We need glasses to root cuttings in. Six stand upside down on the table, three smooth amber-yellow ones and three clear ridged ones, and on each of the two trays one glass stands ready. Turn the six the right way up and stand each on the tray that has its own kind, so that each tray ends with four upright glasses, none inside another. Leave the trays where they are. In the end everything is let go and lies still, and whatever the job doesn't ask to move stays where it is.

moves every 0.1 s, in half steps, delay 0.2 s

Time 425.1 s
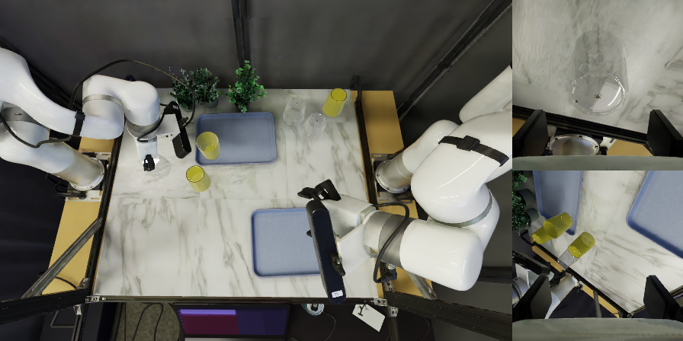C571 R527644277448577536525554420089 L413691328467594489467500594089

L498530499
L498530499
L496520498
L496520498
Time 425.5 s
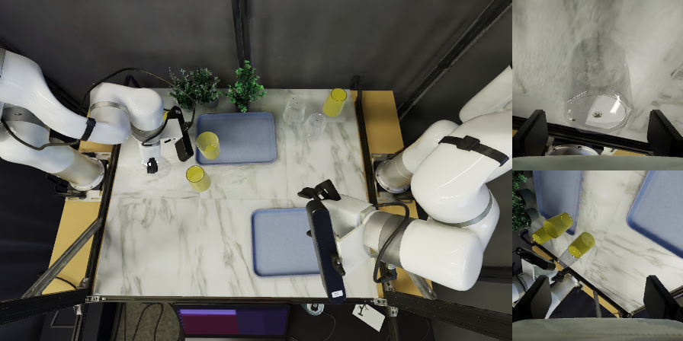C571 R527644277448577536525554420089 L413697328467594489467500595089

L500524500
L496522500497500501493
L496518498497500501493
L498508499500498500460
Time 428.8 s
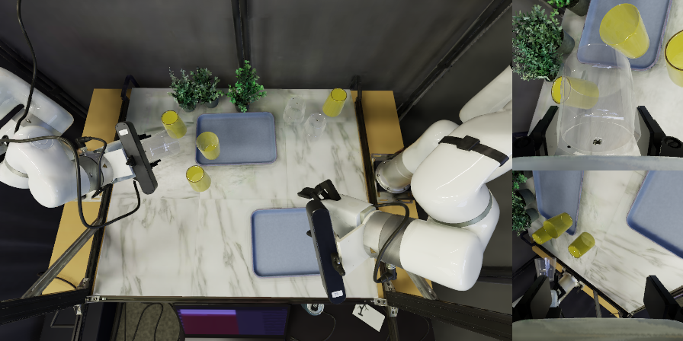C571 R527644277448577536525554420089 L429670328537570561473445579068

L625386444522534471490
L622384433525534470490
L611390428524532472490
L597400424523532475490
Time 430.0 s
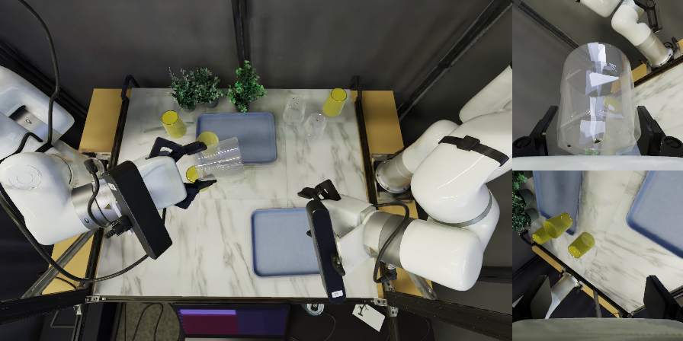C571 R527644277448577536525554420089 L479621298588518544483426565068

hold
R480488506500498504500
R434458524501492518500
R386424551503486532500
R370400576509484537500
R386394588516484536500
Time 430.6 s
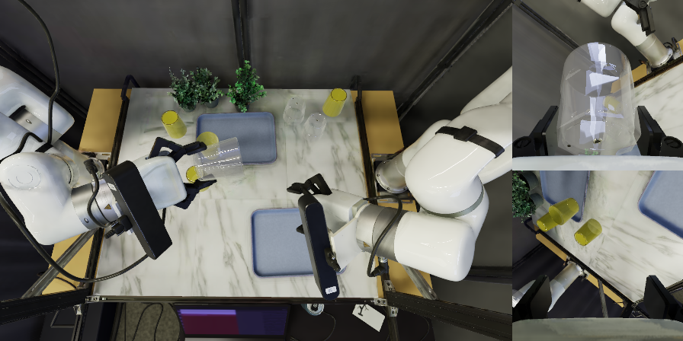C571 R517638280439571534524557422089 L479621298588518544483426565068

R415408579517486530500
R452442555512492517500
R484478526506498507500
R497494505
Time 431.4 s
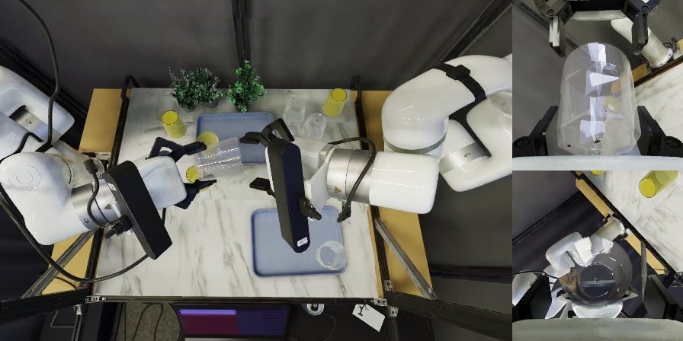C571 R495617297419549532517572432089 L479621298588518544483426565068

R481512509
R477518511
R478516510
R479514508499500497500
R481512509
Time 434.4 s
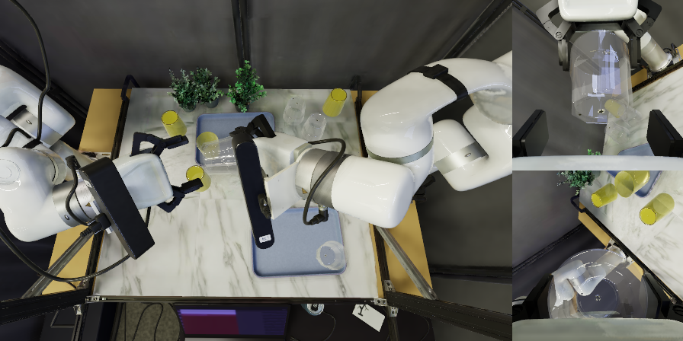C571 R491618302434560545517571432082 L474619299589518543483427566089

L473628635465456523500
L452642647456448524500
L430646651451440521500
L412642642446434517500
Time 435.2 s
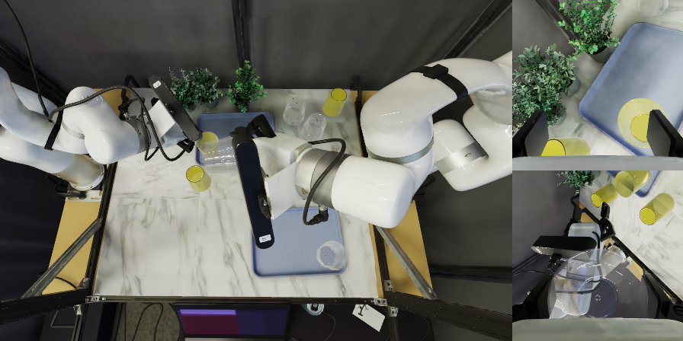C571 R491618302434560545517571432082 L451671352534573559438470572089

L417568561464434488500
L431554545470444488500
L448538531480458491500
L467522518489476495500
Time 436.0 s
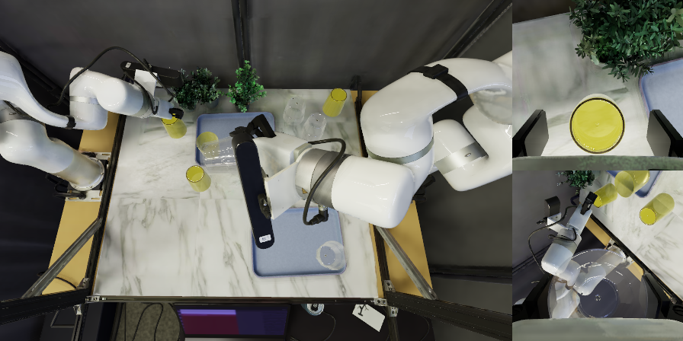C571 R491618302434560545517571432082 L427691370509591541403500522089

hold
R501506498501498498490
R503524488509490491490
R510550474517482482490
R518576462523474473490
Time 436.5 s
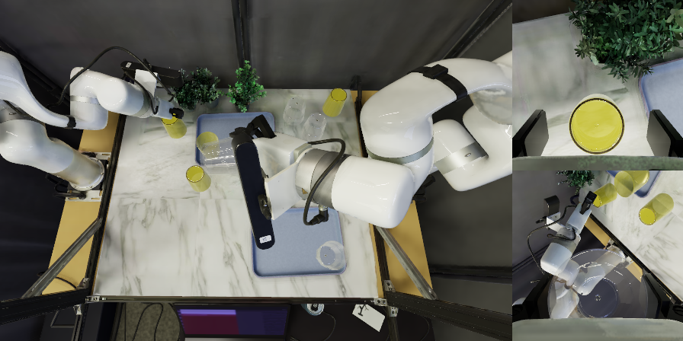C571 R491618301434560545520572433082 L427691370509591541403500522089

R526594457529468467490
R535610452534462461490
R545620450540456457490
R553626452541452455490
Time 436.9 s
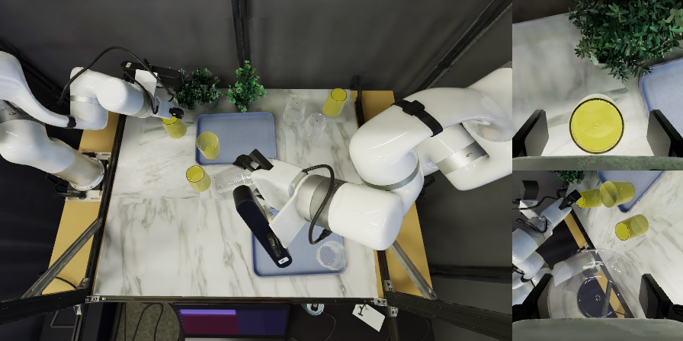C571 R496634293438565543548576455082 L427691370509591541403500522089

R562628456542448453490
R572628463544446452490
R577624472543448454490
R580614480541450455490
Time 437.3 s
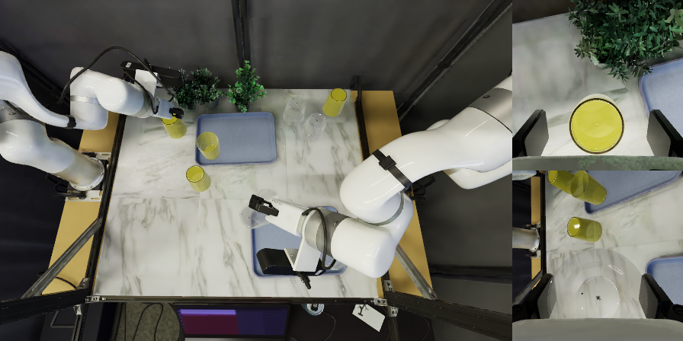C571 R507659283445572542580560502082 L427691370509591541403500522089

R578602488538452456490
R573590494536456461490
R565576502530460468490
R555560506524468472490
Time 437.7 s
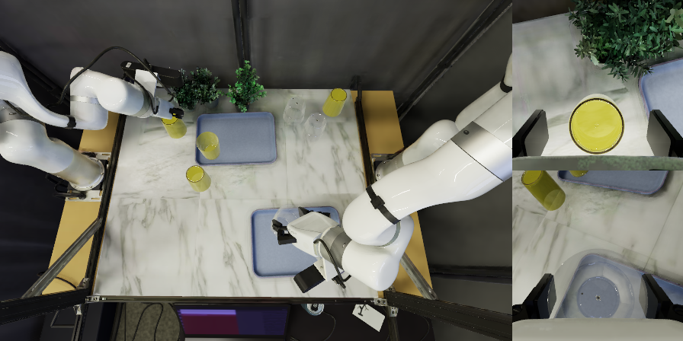C571 R523681279452575545584525547082 L427691370509591541403500522089

R541542506518478480490
R525526503511486490490
R510512502504494495490
R502504501
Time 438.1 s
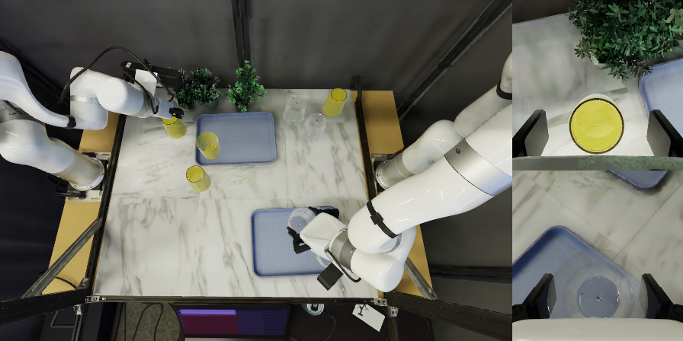C571 R533692279456576547575502567082 L427691370509591541403500522089

R499500502
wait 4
R502504501 L498512499
R502510501 L498524499
R502512501 L496532498
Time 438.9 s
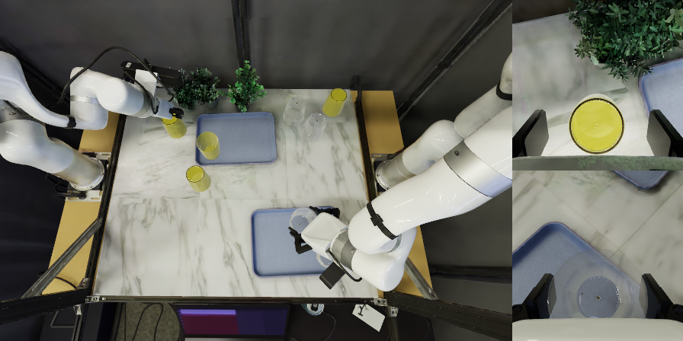C571 R533693279456576548573500568082 L427691370509591541403500522089

R501514503 L498532499
R499512502 L498530499
R501516503 L498528499
R500522500 L497526501
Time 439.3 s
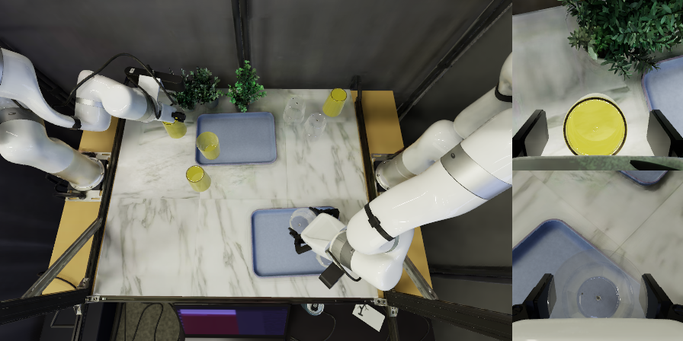C571 R534695279456576547573500568082 L427697370509591541403500522089

R502516501 L497522501501500498494
R501508503 L498518499501500498493
R500502500500502500514 L498508499499500502460
R500502500500502500508 L499500502499500502462
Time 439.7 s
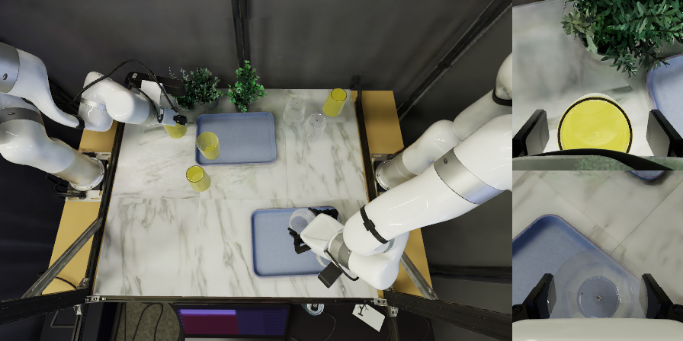C571 R534699279456576548573500568082 L427702370510591541403501522086

R498498499500500500506 L502494501501500498473
R500496500 L500494500501500498482
R500492500 L500486500496500498482
R500486500501500503500 L500478500495500497482
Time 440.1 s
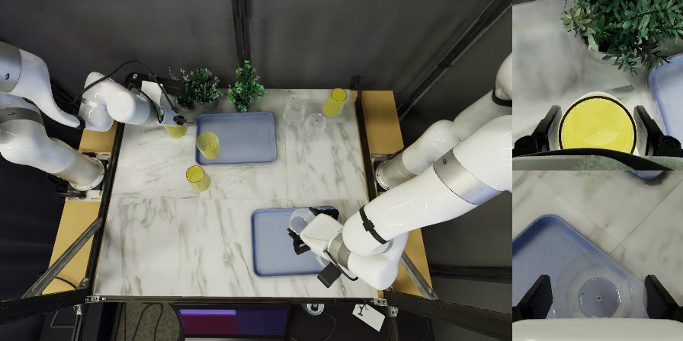C571 R534699279456576548574500567088 L427702370510591541403500522065

R500484500505500504500 L502472501492500490490
R501484498506500505500 L500472500487500485490
R499484497505500504500 L498472499484498486490
R499484497505500504500 L500472500483498485490
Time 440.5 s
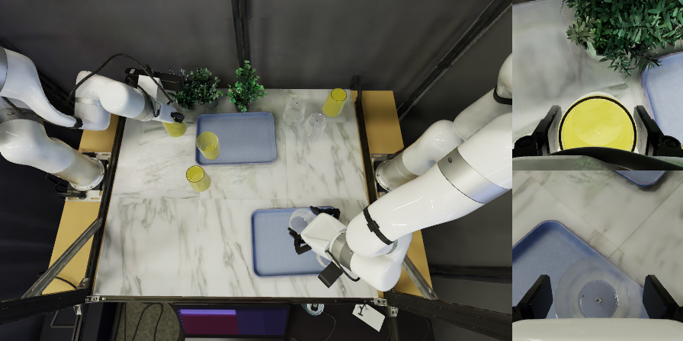C571 R534696280455574550574500567088 L427697370514593535403506523065

R499484497506500507500 L502472501483498483490
R499484497506500507500 L500472500485498484490
R500484500506500505500 L500472500484500486490
R499484497505500504500 L500472500484500486490
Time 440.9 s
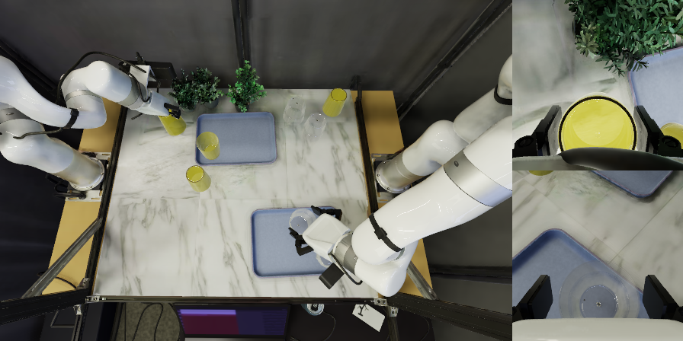C571 R534693280452570553574500567088 L427692369524594523404519521065

R499484497505498504500 L502470501485498484490
R499484497506500507500 L504468502483498483490
R501484498506500507500 L504468502483498483490
R501484498506500505500 L504468502485498484490
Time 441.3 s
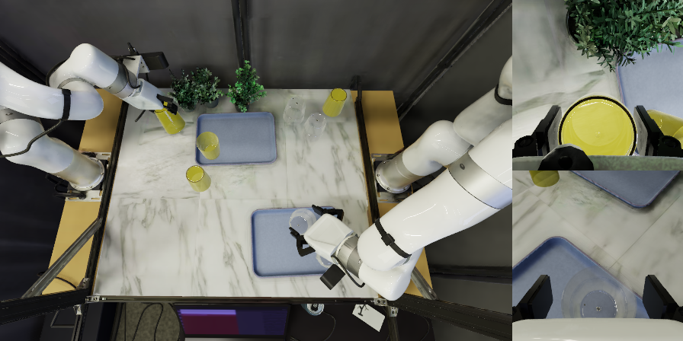C571 R533689280449566556574500567088 L427687369534593511407531518065

R500484500506500505500 L502470501484498486490
R499484497505500504500 L503470503484500486490
R499486497505500504500 L502468505485500484490
R499486497506500505500 L503468503485498484490
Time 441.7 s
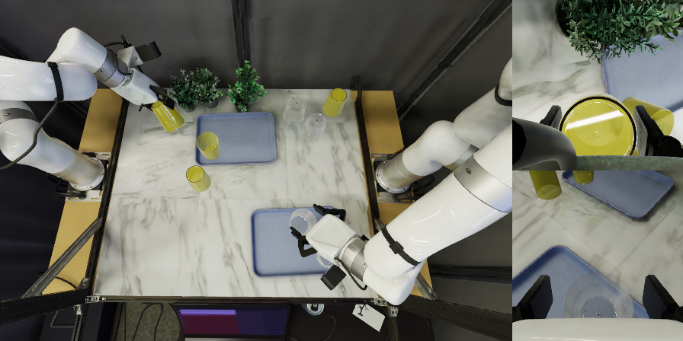C571 R533686280447561559574500567088 L428681368544590499411543513065

R501484498506500505500 L503468503484498486490
R501486498506500505500 L501470503484498486490
R499484497506500507500 L500470504484498486490
R499486497505498504500 L501472503484500486490
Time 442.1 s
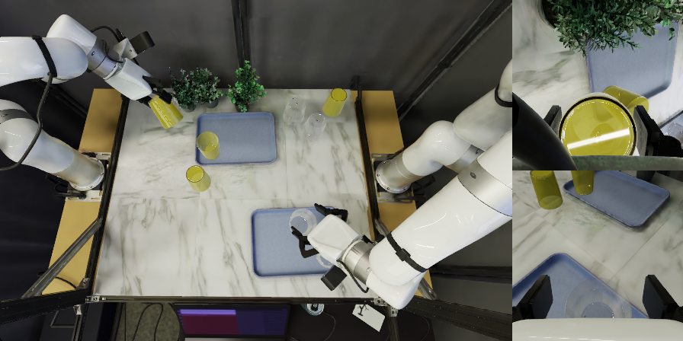C571 R533683280445556561574500567088 L428675368553584488416554507065

R501492498 L502482505491498491490
L500496504
hold
hold
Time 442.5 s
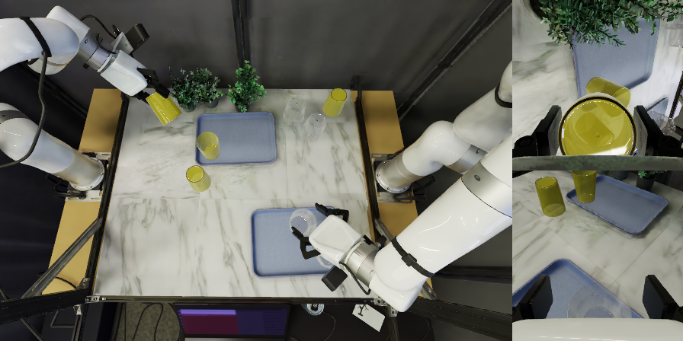C571 R533680280443553562574500568088 L428670368559578482421561502065

L515494492495500497490
L555478466477498494490
L604458432454498490490
L639442404439500489490
L655432380428502493490
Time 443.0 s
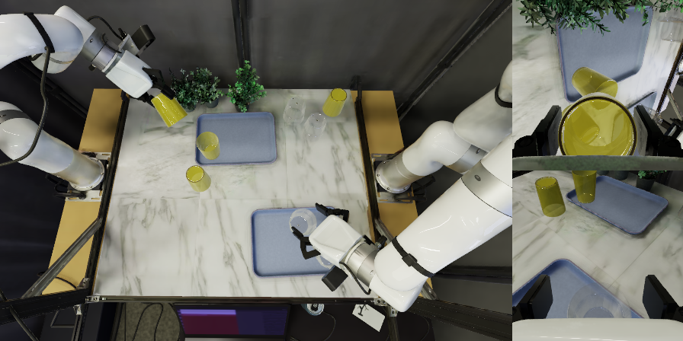C571 R533680280443553562574500568088 L437667362563573472423563491065

L653428370427506497490
L636434373434508500490
L603448396447508504490
L562470434468506503490
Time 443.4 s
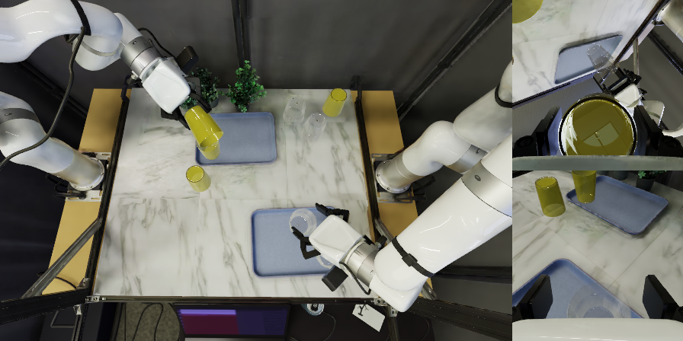C571 R533680280443553562574500568088 L468652336565546439425553460065

L524488476489502499490
L503498497
hold
hold
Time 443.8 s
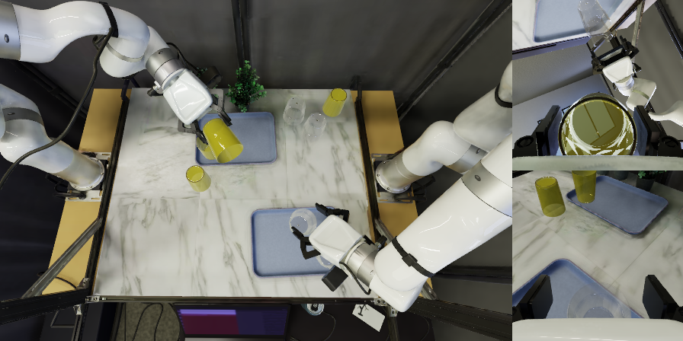C571 R533680280443553562574500568088 L479647325562533429423543453065

hold
R474486508507500503500
R413448535528500506500
R346404572550502510500
R314370601565508512500
R324362617568516510500
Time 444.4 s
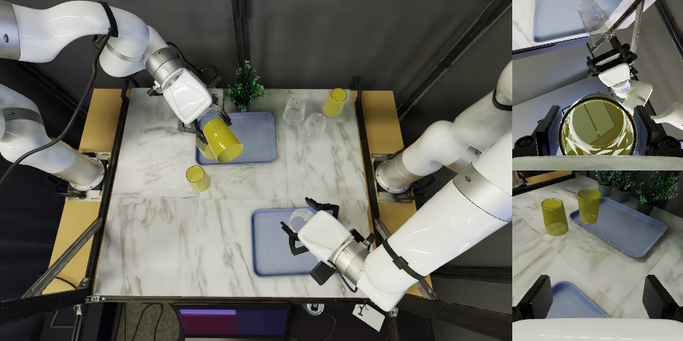C571 R521672285440541569573491568088 L479646325562533429423544453065

R360378612558520507500
R418424577536516503500
R469474530513506501500
R494498504
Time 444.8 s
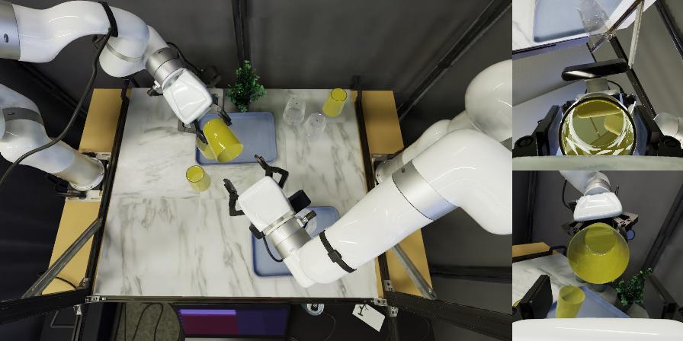C571 R489645307447502585580468551088 L479646325562533429423544453065

hold
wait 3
R493500510
R486500520
R486500526
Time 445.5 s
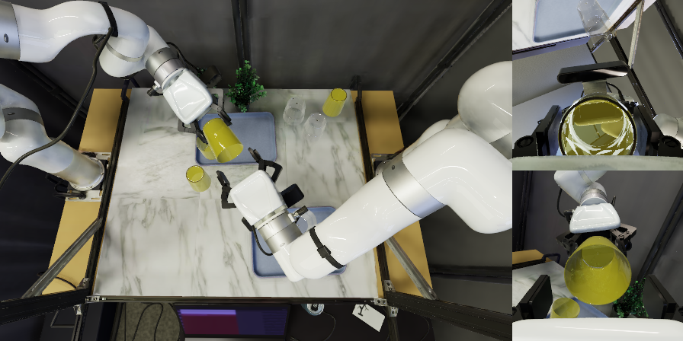C571 R486643310448499585581467549088 L479646325562533429423544453065

R488498525
R489498524
R488498521
R489500519
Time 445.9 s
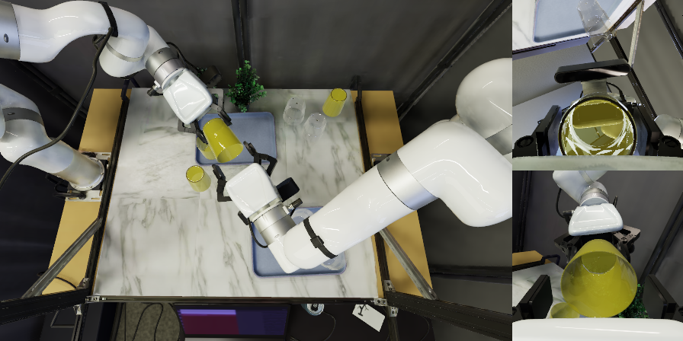C571 R483643314448499585581467549088 L479646325562533429423544453065

R495500511
R496500509502500501491
R492500512502500501491
R495502511500502500493
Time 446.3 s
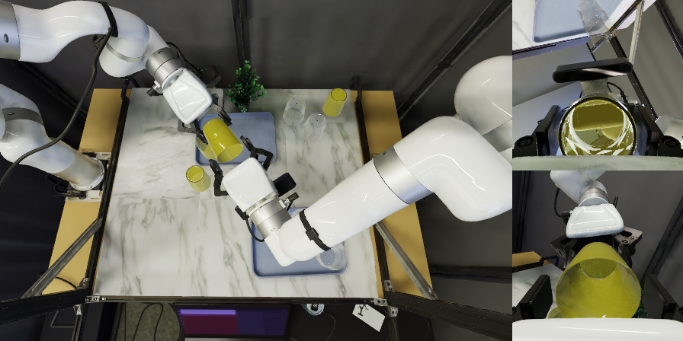C571 R481643317448499585581467549087 L479646325562533429423544453065

R498500504500502500465
R500500500500500500466
R500500500500500500472
R500500500500500500472
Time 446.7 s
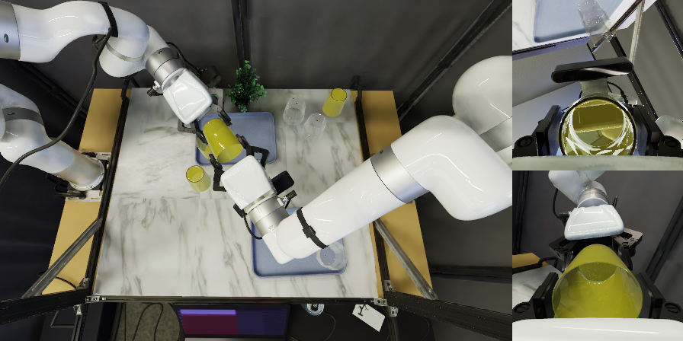C571 R481643318448498586581467548075 L479647325562534429423544453065

R500500500500500500472
R500498500 L500498500500500500524
R501498498 L499498502500500500524
R507492490486506491490 L495492511502500501520
R512486484473510483490 L490488517501500503506
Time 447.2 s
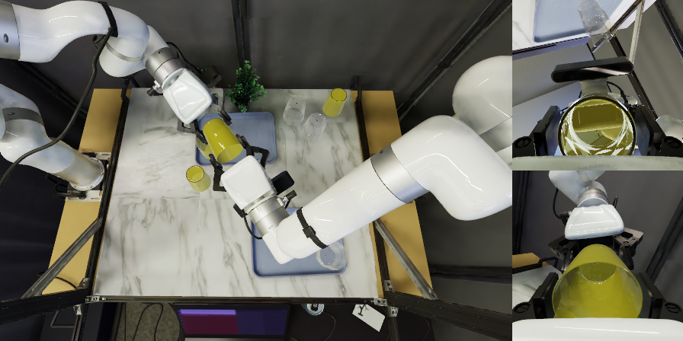C571 R481643318448498586581467548075 L479646325562533429423544453075

R507472479470510488490 L489482519
R509474480473512487490 L488482521
R505482485480508491490 L491488515502500501500
R499486493491502500490 L497496505
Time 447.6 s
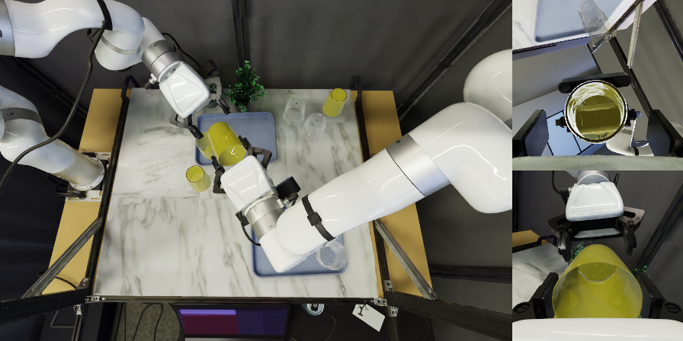C571 R483641316456519588581466548075 L477644328562534429423543453088

R500496500
hold
hold
hold
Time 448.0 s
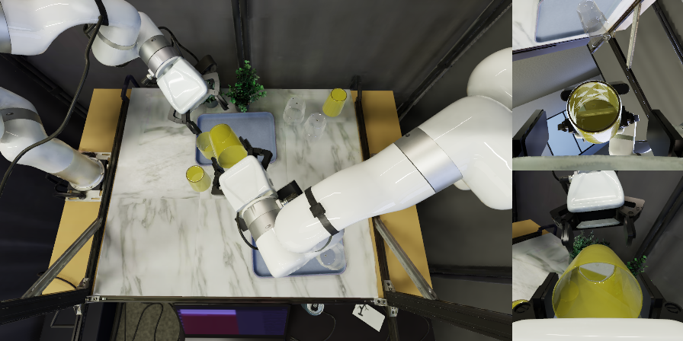C571 R484639314458525587581467549075 L476642330562535430423543453088

R502506505499502497490
R507526519494504489490
R516554536487508476490
R529576551481512469490
R537592557475514464490
R546604559466514460490
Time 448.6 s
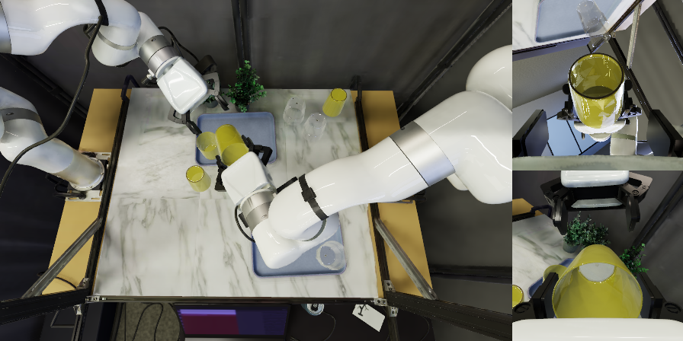C571 R486648319465536587578460548075 L476642330562535430423543453088

R554606556459516461490
R556602550454516466490
R552596540450516470490
R547588533447516477490
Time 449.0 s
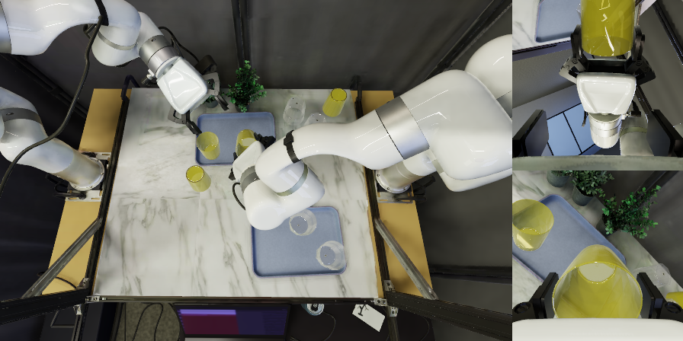C571 R496670330489566574570453553075 L476642330562535430423543453088

R534572527448516489490
R525558527451518497490
R513544528454518503490
R506532534459518507490
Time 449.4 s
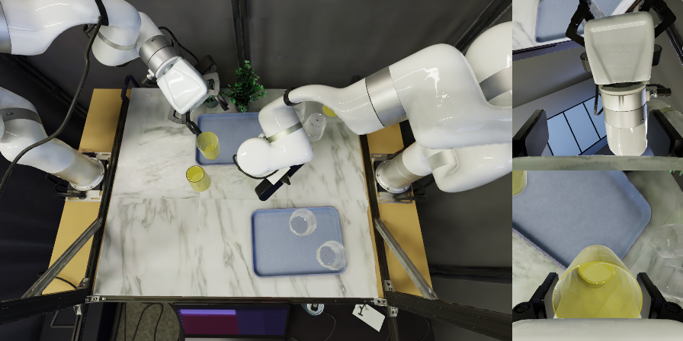C571 R504687335506591542571467563075 L476642330562535430423543453088

R498520537466518511490
R495514540474516514490
R494508537481514513490
R499504530487512509490
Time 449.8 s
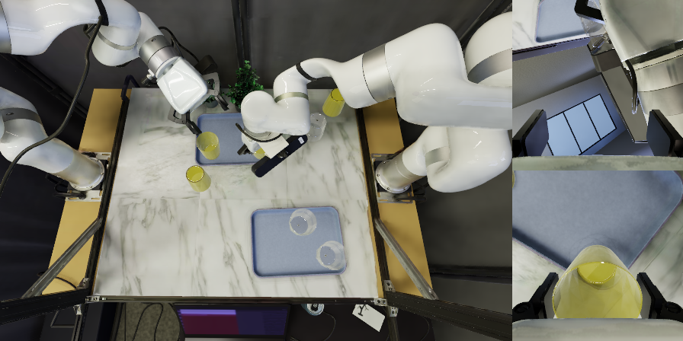C571 R504693342502599514579490560075 L476642330562535430423543453088

R498502519493506506490
R501502507
hold
hold
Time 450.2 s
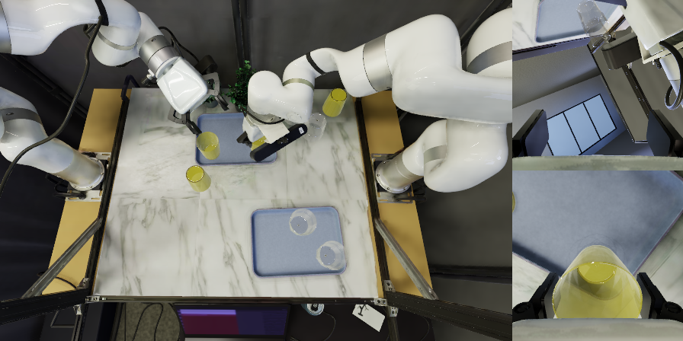C571 R503694347497600505583500555075 L476642330562535430423543453088

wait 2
R500512500
R500524500
R504532500
R504520500
R503512499
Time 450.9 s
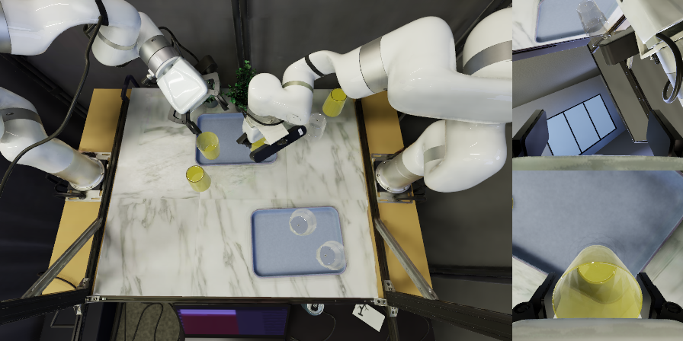C571 R503697347496600505583500555075 L476643330562535430423543453088

R500510500
R500508500500500500515
R500502500500500500515
R500500500500500500513
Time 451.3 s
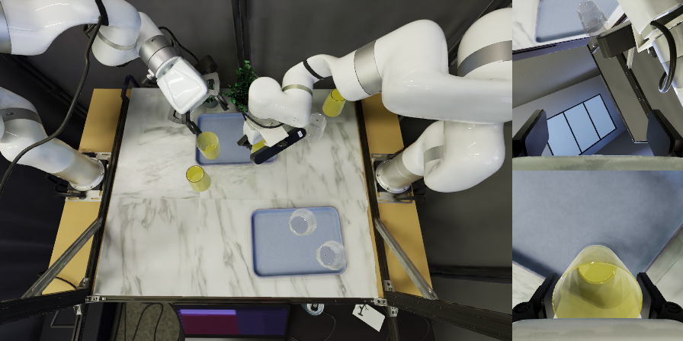C571 R503700347496600505583500555075 L476643330562535430423543453088

hold
hold
hold
hold
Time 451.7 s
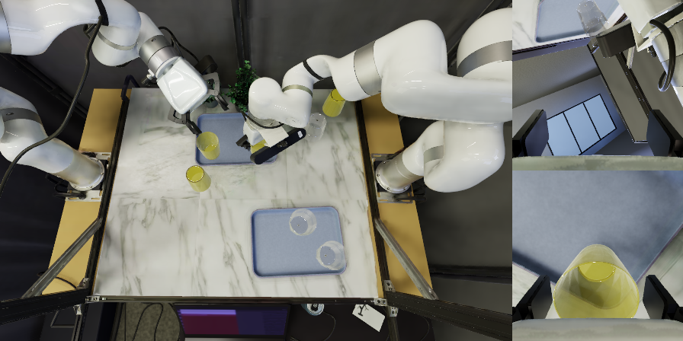C571 R504700347496600505583500555088 L476643330562535430423543453088

R500488500
R500478500496500498500
R497470501493500497500
R497470501491500496500
R496468500489500495500
R496470500490500493500
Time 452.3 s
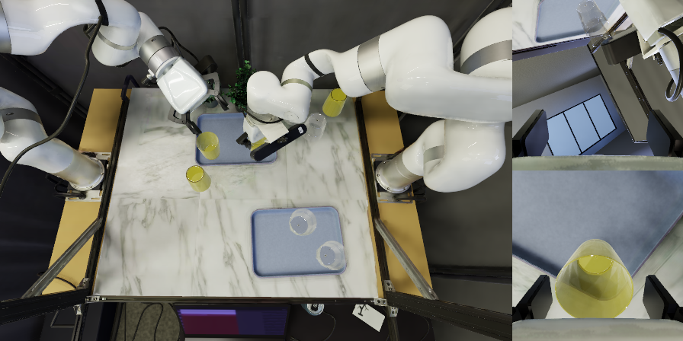C571 R504696347499600501583500555088 L476643330562535430423543453088

R495470502490500493500
R497472501489500495500
R497482503
R497494503
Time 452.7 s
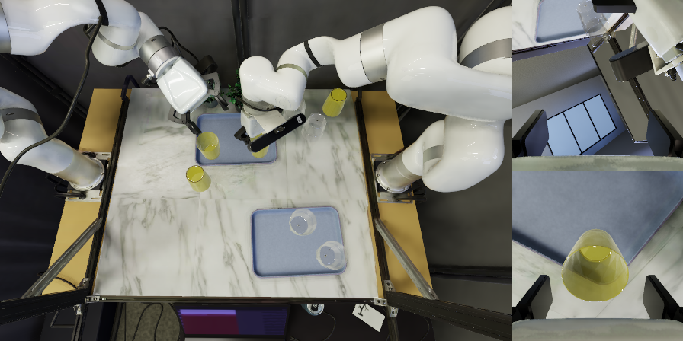C571 R504690346505600493583500556088 L476643330562535430423543453088

hold
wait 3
R517500525
R561502588502502501500
R615504646
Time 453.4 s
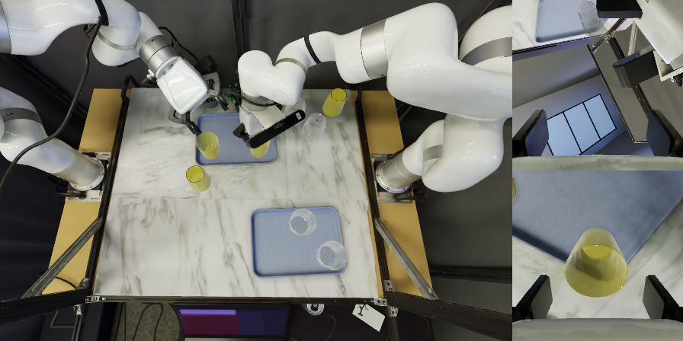C571 R504689348505600492583501556088 L476643330562535430423543453088

R654506657504504502500
R655508627504506502500
R612506572
R547504526
